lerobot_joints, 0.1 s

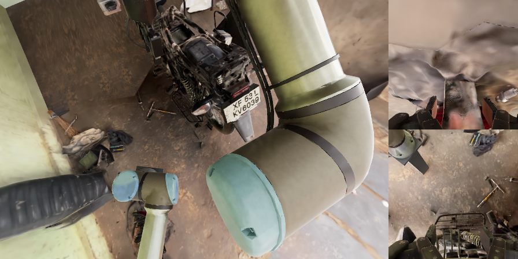R joints 124 -64 41 -66 -84 88, 437 197 907, -6 10 -99, 80 60 1, 66. L joints 271 -5 80 -128 -122 140, -463 298 54, 49 55 -68, -78 62 -7, 66. Camera 77 3 1220, 32 8 -94, 11 -99 -5
{"right_j1.pos": 124.2, "right_j2.pos": -64.5, "right_j3.pos": 40.8, "right_j4.pos": -66.4, "right_j5.pos": -83.5, "right_j6.pos": 87.8, "right_grip.pos": 75, "left_j1.pos": 271.3, "left_j2.pos": -5.4, "left_j3.pos": 80.5, "left_j4.pos": -128.2, "left_j5.pos": -122.3, "left_j6.pos": 140.2, "left_grip.pos": 76}

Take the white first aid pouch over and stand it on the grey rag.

{"right_j1.pos": 124.2, "right_j2.pos": -64.5, "right_j3.pos": 40.8, "right_j4.pos": -66.4, "right_j5.pos": -83.5, "right_j6.pos": 87.8, "right_grip.pos": 75, "left_j1.pos": 271.6, "left_j2.pos": -5.7, "left_j3.pos": 80.3, "left_j4.pos": -127.6, "left_j5.pos": -122.2, "left_j6.pos": 140.4, "left_grip.pos": 75}
